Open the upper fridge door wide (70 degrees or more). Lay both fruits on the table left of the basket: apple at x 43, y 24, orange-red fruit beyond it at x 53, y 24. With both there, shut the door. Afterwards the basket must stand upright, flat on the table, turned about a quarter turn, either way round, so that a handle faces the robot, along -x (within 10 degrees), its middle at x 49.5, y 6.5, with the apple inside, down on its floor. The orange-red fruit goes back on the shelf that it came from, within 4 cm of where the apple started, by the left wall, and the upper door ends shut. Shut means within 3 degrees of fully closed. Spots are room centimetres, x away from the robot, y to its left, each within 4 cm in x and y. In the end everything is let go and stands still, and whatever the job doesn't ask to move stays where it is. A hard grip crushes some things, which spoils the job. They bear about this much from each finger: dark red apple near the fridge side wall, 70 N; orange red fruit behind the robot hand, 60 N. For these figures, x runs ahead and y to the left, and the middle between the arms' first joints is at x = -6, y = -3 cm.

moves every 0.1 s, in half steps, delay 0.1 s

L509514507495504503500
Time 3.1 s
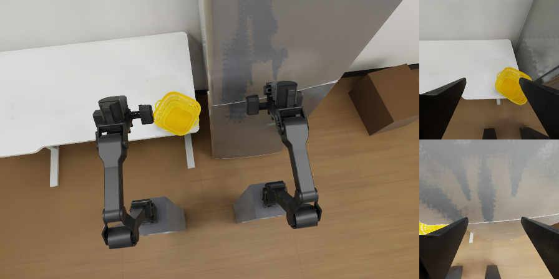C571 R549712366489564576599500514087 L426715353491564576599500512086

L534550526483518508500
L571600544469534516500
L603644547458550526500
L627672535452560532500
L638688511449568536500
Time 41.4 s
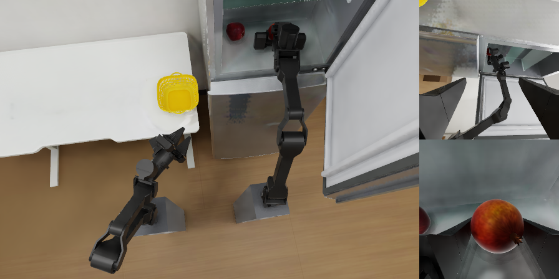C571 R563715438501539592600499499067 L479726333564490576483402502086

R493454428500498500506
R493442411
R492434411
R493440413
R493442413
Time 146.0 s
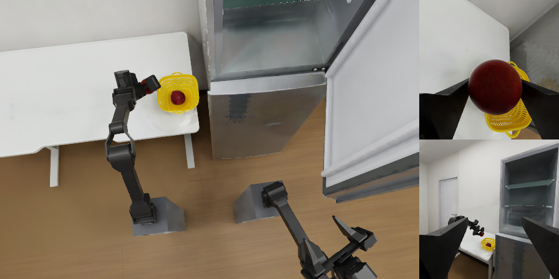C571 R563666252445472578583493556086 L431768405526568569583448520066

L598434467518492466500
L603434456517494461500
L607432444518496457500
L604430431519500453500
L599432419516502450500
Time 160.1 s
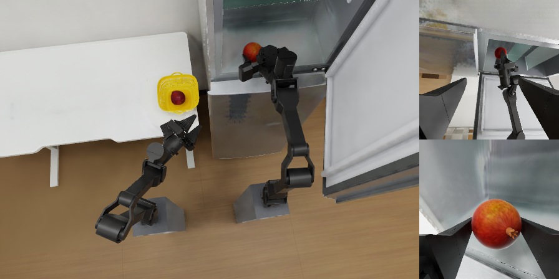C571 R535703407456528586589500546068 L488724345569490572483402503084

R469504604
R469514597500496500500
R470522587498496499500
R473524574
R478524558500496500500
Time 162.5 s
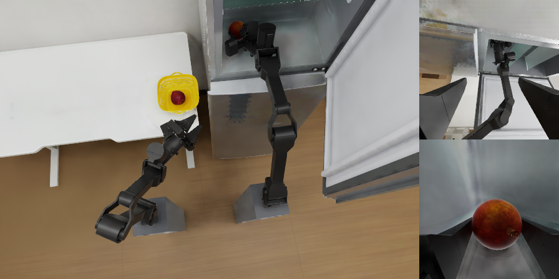C571 R524715438452529582586501550067 L488724345569490572483402503084

R500508500
R501508498
R500510500
R500510500
R500512500
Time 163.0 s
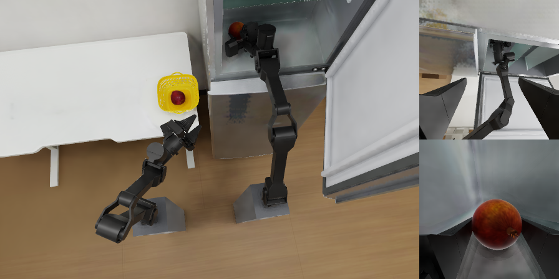C571 R524715438451528583586500550067 L488724345569490572483402503084

R500500500
R500500500
hold
R500504500
R500504500500500500516
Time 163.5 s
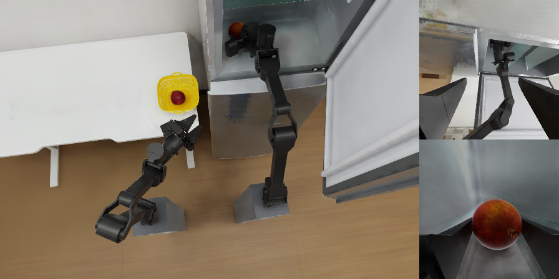C571 R524715438451528583586500550067 L488724345569490572483402503084

R500506500500500500516
R500502500500500500511
hold
hold
hold
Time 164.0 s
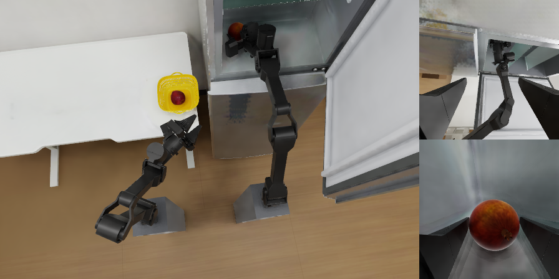C571 R524715438452528583586500550082 L488724345569490572483402503084

hold
R520478466500504500500
R539450434500506500500
R551434419502508501500
R552430417502508501500
R550438416500510500492
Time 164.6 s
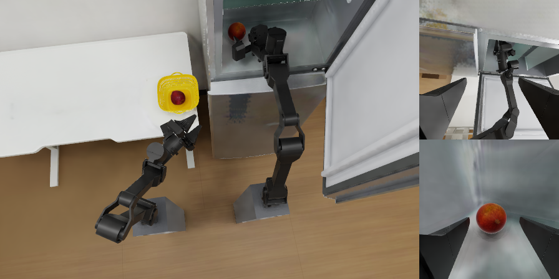C571 R531705426455527585588500547082 L488724345569490572483402503084

R548438416498510499492
R530462450500506500485
R509486484500502500485
R500504500500500500485
R500502500500500500485
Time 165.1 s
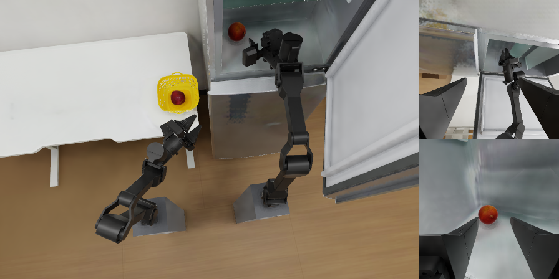C571 R539695413459527587591500542053 L488724345569490572483402503084

R500500500500500500485
R500498500500500500485
R500498500500500500485
R500498500500500500485
R500498500500500500490
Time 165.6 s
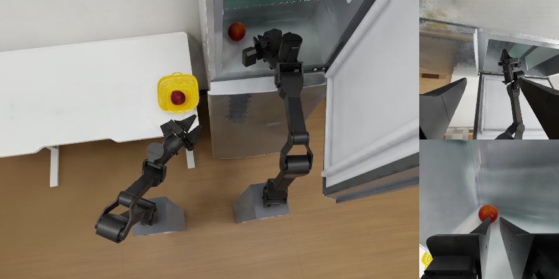C571 R539695413459528587591500542016 L488724345569490572483402503084

R500500500500500500488
hold
hold
hold
R499492496
R493472479504498501500
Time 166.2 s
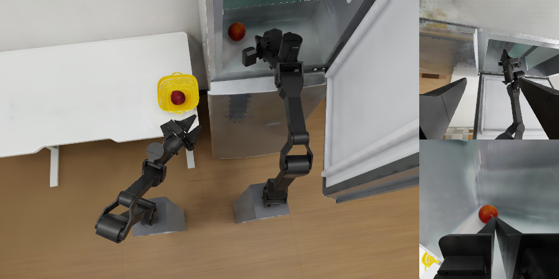C571 R539695413459528587591500542000 L488724345569490572483402503084

R487442457508496502500
R482410431512494501500
R477388404514494502500
R476374375518494503500
R478366347520492503500
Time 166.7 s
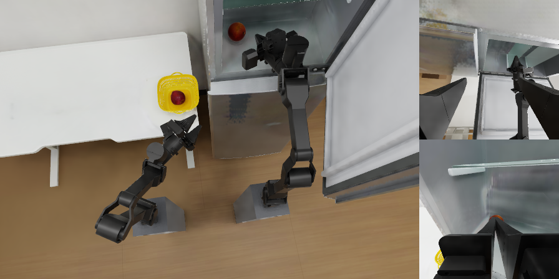C571 R535675398455519587589497546000 L488724345569490572483402503084

R483366321522490504500
R489374294523490506500
R497386271525490507500
R506408253525488507500
R518434239527488507500
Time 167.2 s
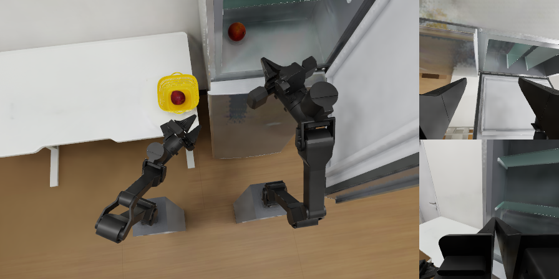C571 R532642348447499585585491552000 L488725345569490572483402503084

R530464234527488507500
R541492238526488509500
R549520246525488509500
R553546262525486509500
R558568284523488508500
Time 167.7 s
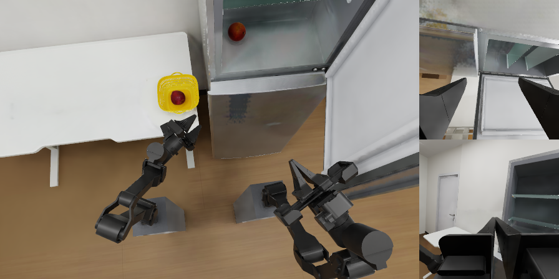C571 R542637279440473575580483558000 L488725345569490572483402503084

R560582307520488510500
R558592334518490509500
R553594361516492509500
R547588391515492506500
R537574417513494506500
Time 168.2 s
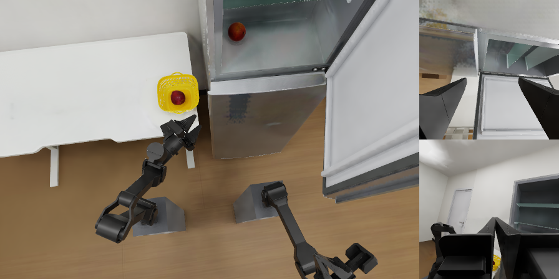C571 R557659235436456563576479562000 L488725345569490572483402503084

R526556443509496505500
R515536467
R508514488
R503504497
hold
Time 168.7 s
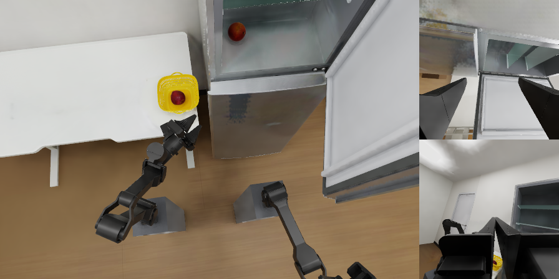C571 R562669224436451559575477562000 L488724345569490572483402503084

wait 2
R512498503499498502500
R540496513498498506500
R581494531496496513500
R615492548493494519500
R637492569490494522500
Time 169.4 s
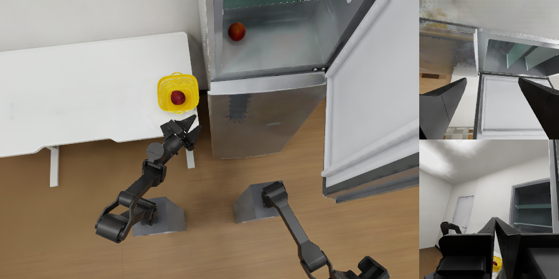C571 R573668229438448558574483565000 L488724345569490572483402503084

R647496592487492525500
R643500612483492524500
R630504623481492524500
R610508626480494519500
R585510619481494516500
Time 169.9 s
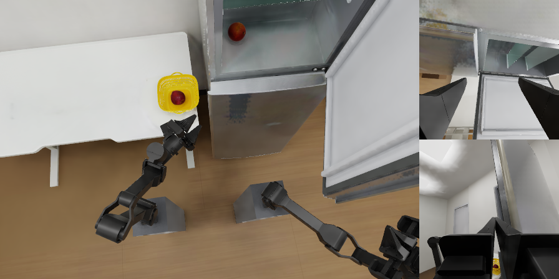C571 R608668255445444562570508571000 L488724345569490572483402503084

R561510596484494512500
R533508559490496506500
R514504523
hold
hold
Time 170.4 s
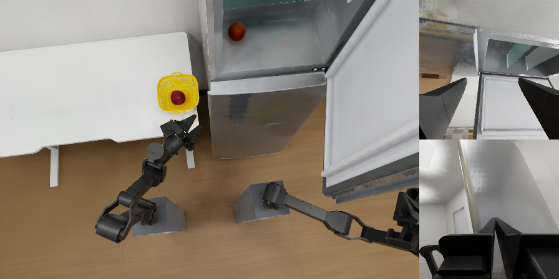C571 R619669272446446565567520572000 L488724345569490572483402503084

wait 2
R489500503499502498500
R478502506497502495500
R470502510496502493500
R473504509496502493500
R473504509498504493500
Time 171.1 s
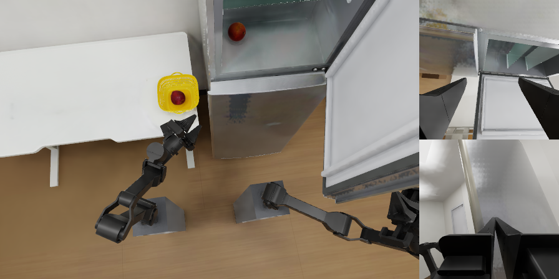C571 R615669274445450567568519570000 L488724345569490572483402503084

R473504509498504493500
R472502511498502493500
R473504509496502493500
R475504508496504493500
R473504509494504492500
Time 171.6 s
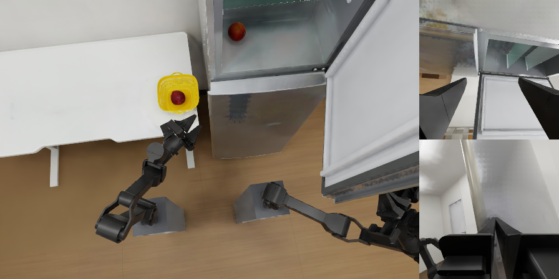C571 R608670276444455569571517568000 L488724345569490572483402503084

R472502511494504490500
R472502511494504490500
R472502511496504493500
R472504511494506490500
R473504509494504490500
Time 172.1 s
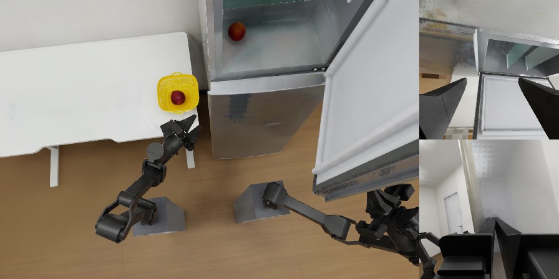C571 R600671279443463573575513565000 L488724345569490572483402503084

R473504509496504491500
R472502511496504493500
R472502511494506492500
R472504511494506492500
R473504509496506491500
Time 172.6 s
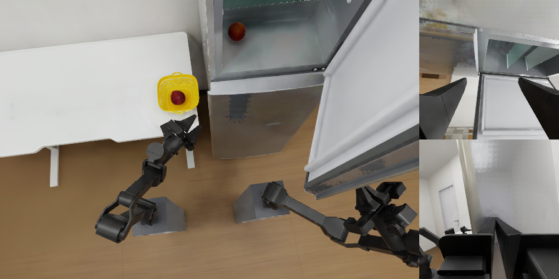C571 R593671281443471577578510561000 L488724345569490572483402503084

R470502510494506490500
R470502510494506490500
R481502507497504495500
R481502507497504495500
R477502508497504495500
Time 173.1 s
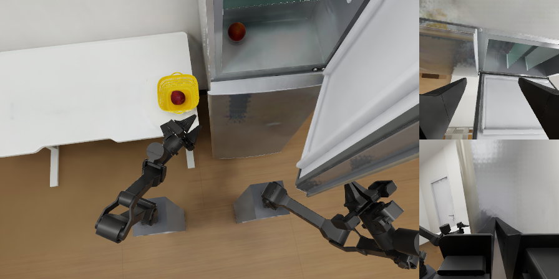C571 R587672283445478581582507557000 L488724345569490572483402503084

R473504509495506495500
R472504511495506495500
R473502509495506495500
R472502511496506493500
R472504511496508493500
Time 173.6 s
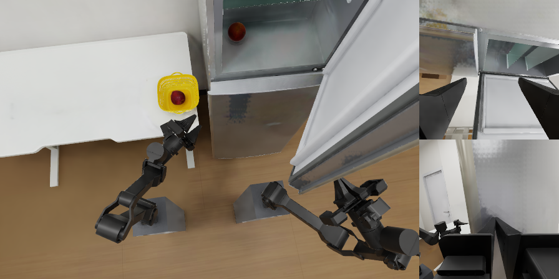C571 R580673286448484584585504553000 L488724345569490572483402503084

R473504509496506493500
R474502511497506495500
R473504513497506497500
R473502513497506497500
R473502513497506497500
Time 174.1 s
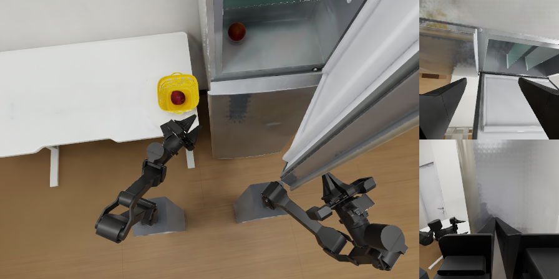C571 R573674289453489587588502548000 L488724345569490572483402503084

R475502514497506497500
R475502516497506495500
R473502515497504495500
R473502513497504497500
R475504516497504497500
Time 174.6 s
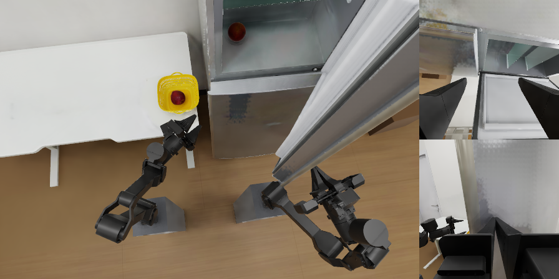C571 R566674292457493590590500543000 L488724345569490572483402503084

R477504516
R478502519499504498500
R478502519
R478502519497502497500
R476502518
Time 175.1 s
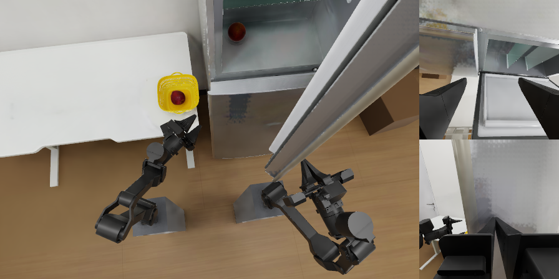C571 R560675297459496591591499541000 L488724345569490572483402503084

R476504520496504499500
R478504519
R480504519
R482502522499500498500
R481502524
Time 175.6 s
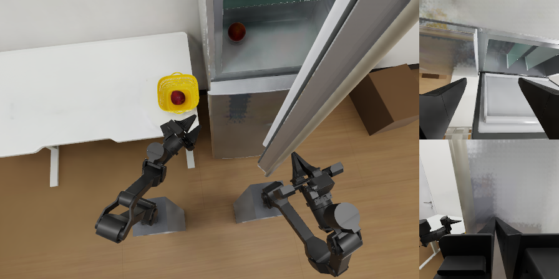C571 R555675301461498592592499539000 L488725345569490572483402503084

R481504524
R482504522
R481504524498498499500
R479502523
R480502521
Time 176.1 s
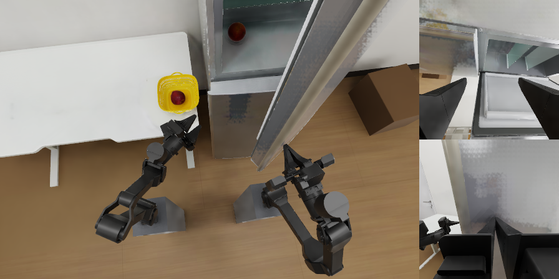C571 R550676307460499592592499540000 L488725345569490572483402503084

R485504525
R487502525
R488502528
R488502528
R488502528498500499500
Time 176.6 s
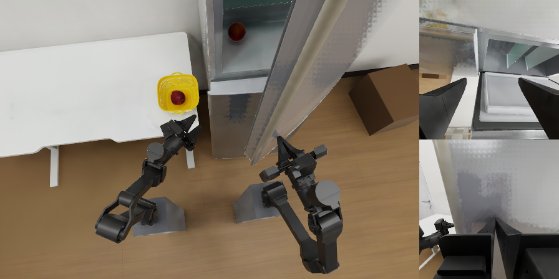C571 R546677314460500592592498540001 L488725345569490572483402503084

R486502527
R488502528
R489504526
R489502526
R488502528
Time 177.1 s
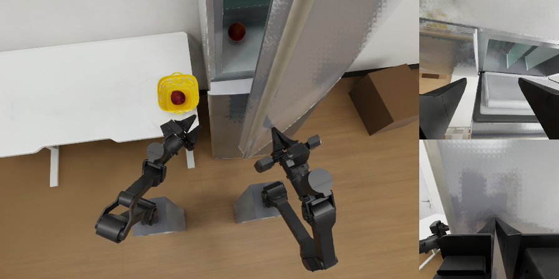C571 R543677320460501592592498540001 L488724345569490572483402503084

R486504527498500499500
R488502528
R490502528
R490502528
R486502527498500499496
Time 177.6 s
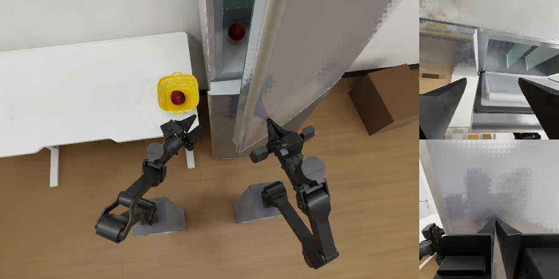C571 R540678327460501592592498540001 L488724345569490572483402503084

R488502528
R489502526
R491502526
R489502526
R488502528
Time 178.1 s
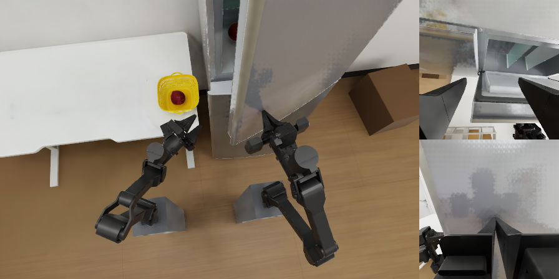C571 R537678333460502592592498540000 L488724345569490572483402503084

R486504529
R488504530
R490502528499500498500
R489504526
R489502526
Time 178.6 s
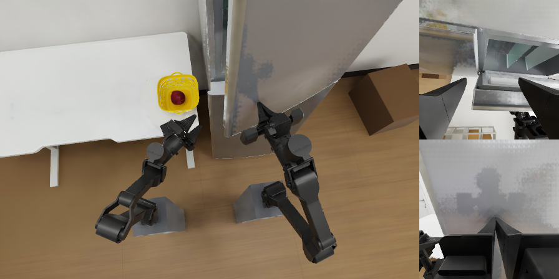C571 R534679341460503592592498540000 L488724345569490572483402503084

R489502526
R488502528
R488504528
R488502528
R488504528
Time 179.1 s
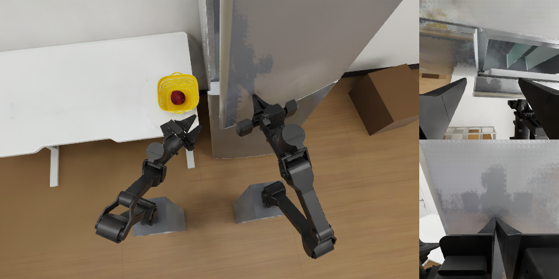C571 R531680348460504591591498540000 L488724345569490572483402503084

R488502528
R489502526
R488504528
R488502528498500499500
R490500528
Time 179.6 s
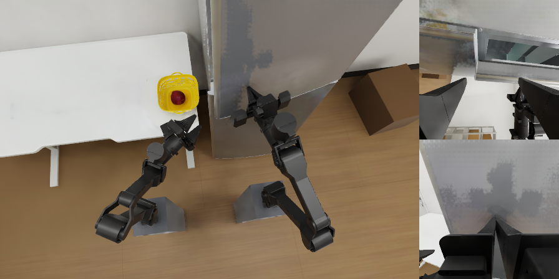C571 R527682356460506591591498540000 L488724345569490572483402503084

R491502526
R488502528
R486500527
R488502528
R489502526
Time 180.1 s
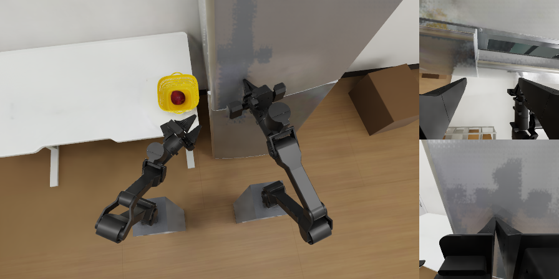C571 R524683363460507591592498540000 L488724345569490572483402503084

R489502526
R489502526
R488502528
R488502528498500499500
R488500528
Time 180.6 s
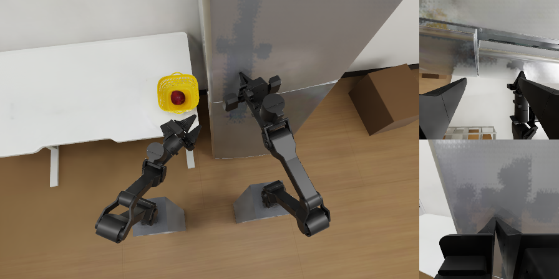C571 R522684369460507591592498540000 L488724345569490572483402503084

R488502528
R488502528
R489502526
R494502515
R498500506
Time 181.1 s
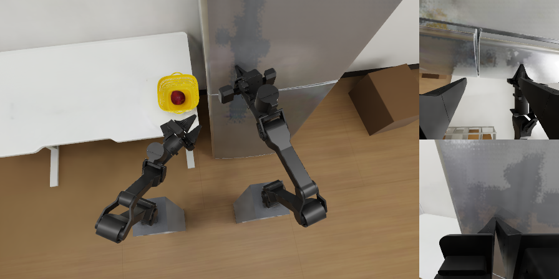C571 R519685376460508591592498540000 L488724345569490572483402503084

R516474465
R530448427
R539430405500500500540
R538434407500500500540
R523462446500500500540
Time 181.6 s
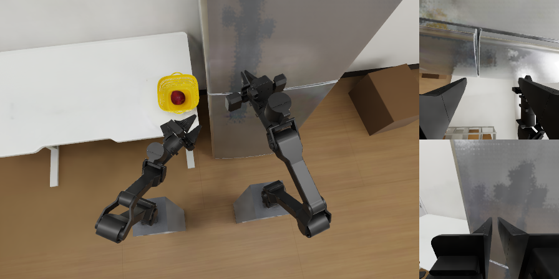C571 R524674363460508591591498540019 L488724345569490572483402503084

R507486481500500500540
R500502500500500500538
R499502502500500500526
hold
hold
